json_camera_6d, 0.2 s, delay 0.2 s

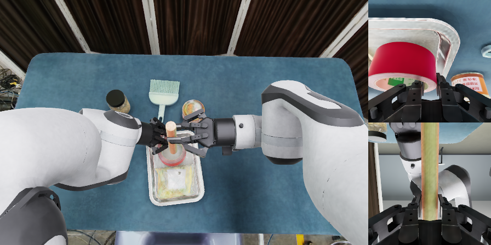R -26 30 621, -100 3 6, 1 93 -36, 25. L -50 58 839, 69 18 70, -12 -92 36, 18. Camera 849, 1 -36 -93
{"right": {"position": [-0.026, 0.030, 0.621], "rotation": [0.066, 0.359, 0.931, 0.008, 0.933, -0.360], "gripper": 0.025}, "left": {"position": [-0.050, 0.058, 0.839], "rotation": [-0.710, 0.336, 0.619, -0.119, -0.924, 0.364], "gripper": 0.018}}

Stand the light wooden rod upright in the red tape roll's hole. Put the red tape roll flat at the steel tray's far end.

{"right": {"position": [-0.025, 0.027, 0.629], "rotation": [0.061, 0.359, 0.931, 0.018, 0.932, -0.361], "gripper": 0.000}, "left": {"position": [-0.048, 0.057, 0.845], "rotation": [-0.711, 0.334, 0.618, -0.119, -0.924, 0.363], "gripper": 0.000}}
